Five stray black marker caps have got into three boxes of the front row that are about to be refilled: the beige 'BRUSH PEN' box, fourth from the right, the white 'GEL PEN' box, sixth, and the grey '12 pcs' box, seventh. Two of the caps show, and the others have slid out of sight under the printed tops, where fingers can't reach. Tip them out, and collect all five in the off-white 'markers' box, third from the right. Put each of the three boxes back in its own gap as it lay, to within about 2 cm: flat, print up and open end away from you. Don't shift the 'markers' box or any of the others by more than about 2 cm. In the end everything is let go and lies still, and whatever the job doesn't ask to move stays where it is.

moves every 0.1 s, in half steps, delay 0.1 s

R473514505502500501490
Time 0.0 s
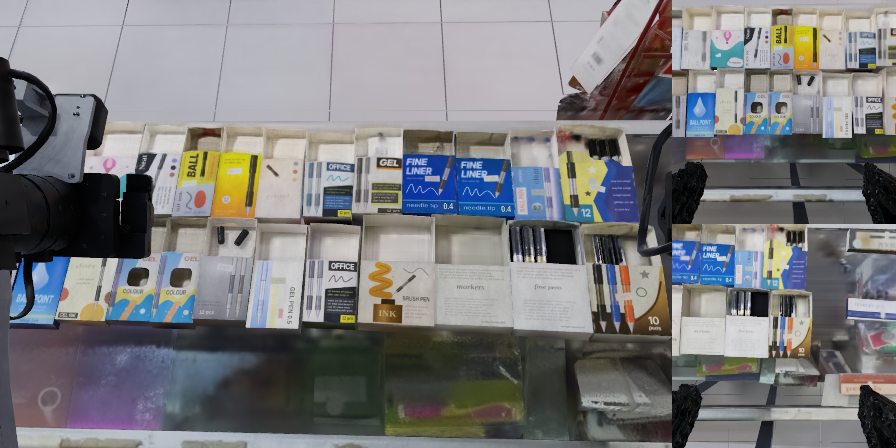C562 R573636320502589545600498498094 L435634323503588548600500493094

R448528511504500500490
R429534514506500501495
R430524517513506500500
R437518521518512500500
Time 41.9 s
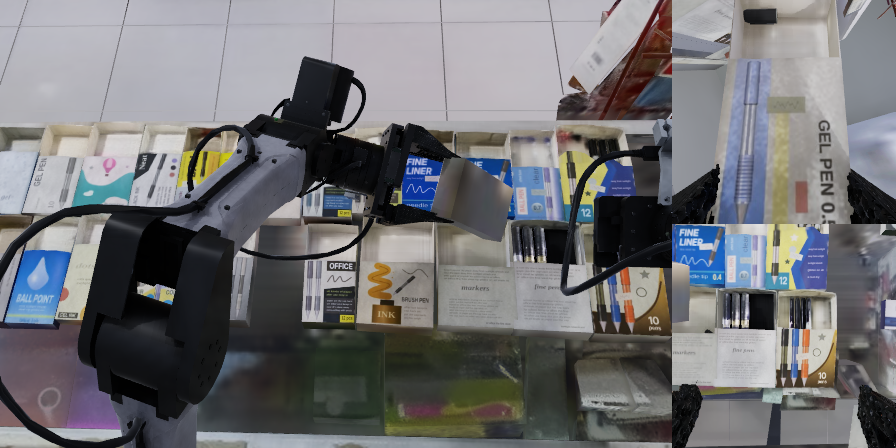C562 R568664330503590543600499496094 L522669346596522484523460589064

L486540498472502484500
L492536494479504488500
L493532492484506492500
L494534488485506495500
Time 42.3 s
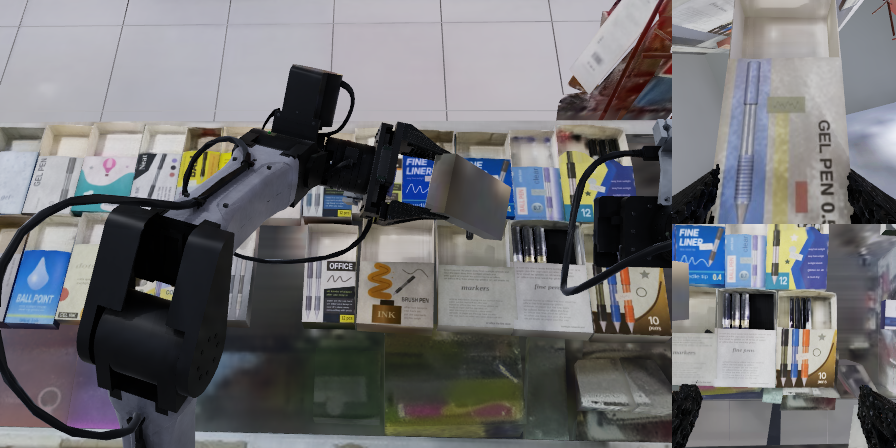C562 R568664330503590543600499496094 L521670348598516485520464591064

L493538488484506497500
L493538488484504497500
L494538488484504497500
L494534490486504498500
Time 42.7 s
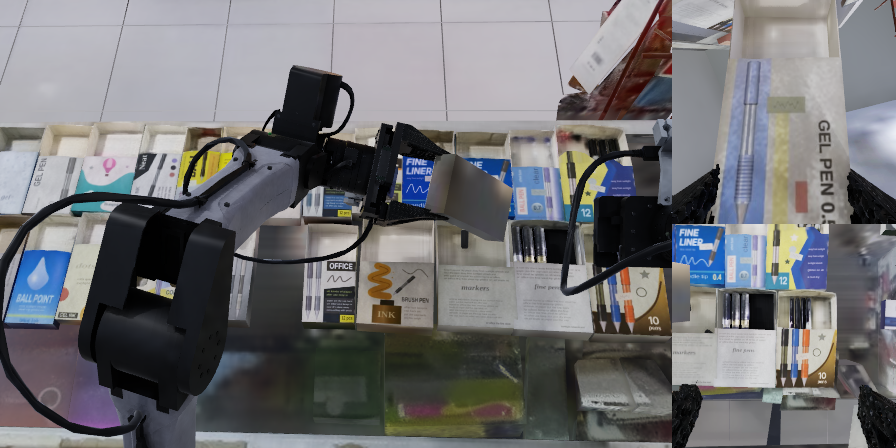C562 R568664330503590543600499496094 L521671347598514484520466592064

L497522492491502500500
L498508495
L498500495
L497498496
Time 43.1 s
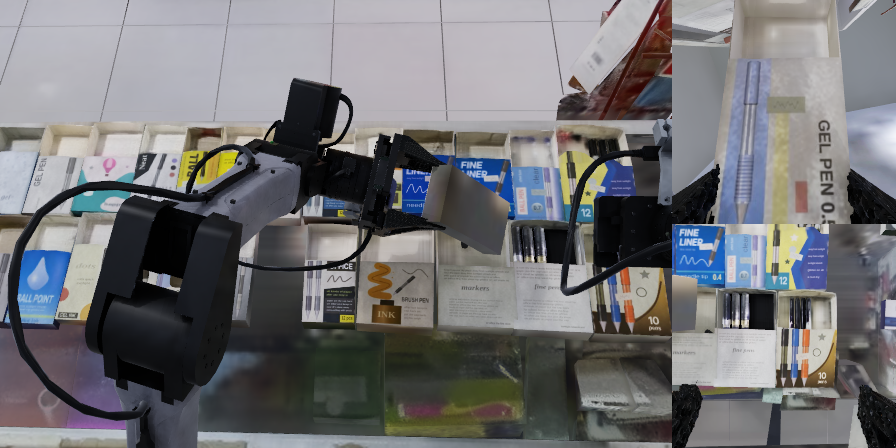C562 R568664330503590543600499496094 L521675347598513482521470593064

L499498497
hold
hold
hold
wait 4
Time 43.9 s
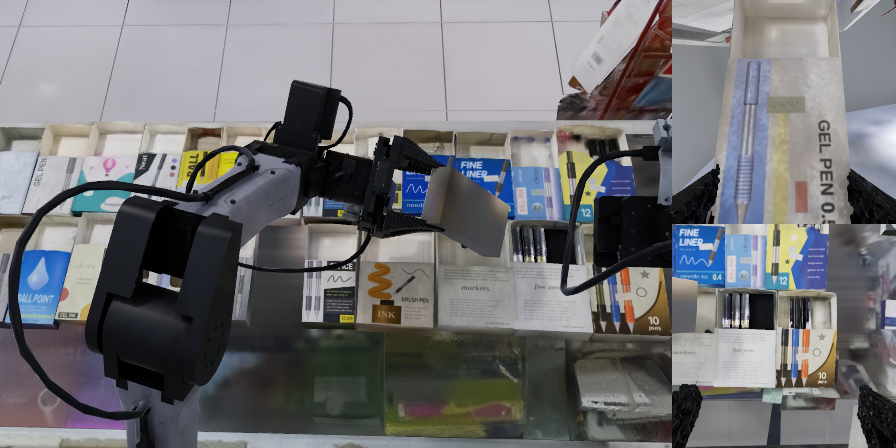C562 R568664330503590543600499496094 L520675346598513482521471593064

L510488489514504509500
L521480479526508519500
L533466474537510529500
L540452468546512533500
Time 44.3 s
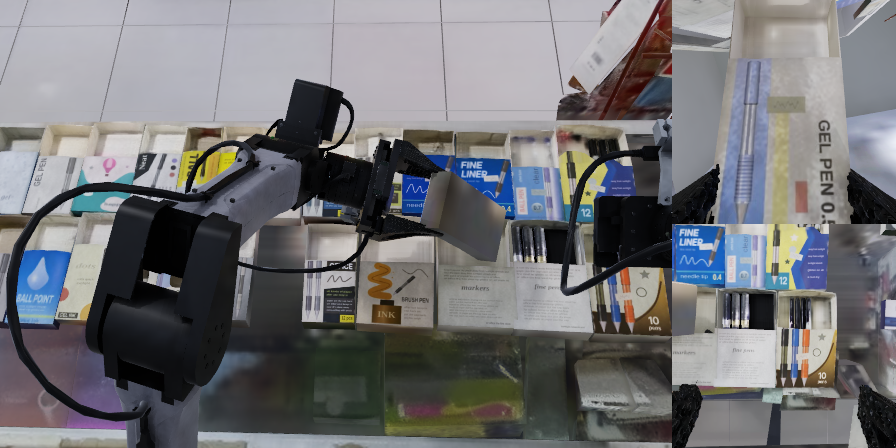C562 R568664330503590543600499496094 L521676345597518481524469592064

L540448459547512536500
L535448459546512538500
L531452464547510540500
L529454467547510540500
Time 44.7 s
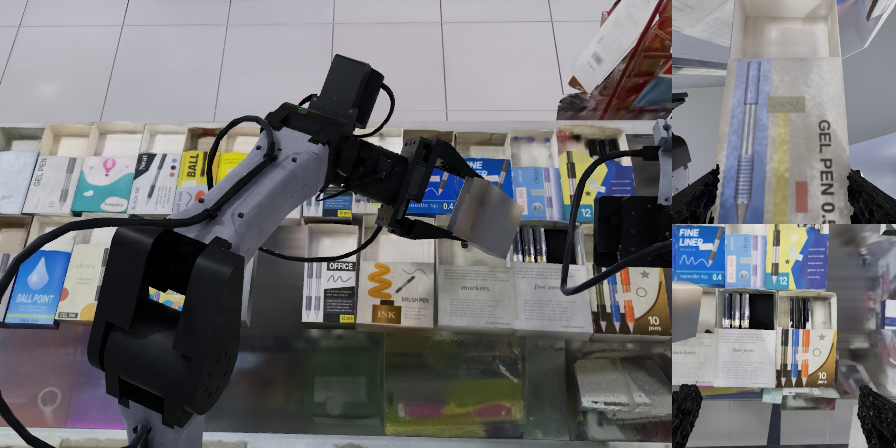C562 R568664330503590543600499496094 L527669339591536479536456582064

L525460466547510540500
L525462467549508541500
L512468470550508540500
L500470471550508540500
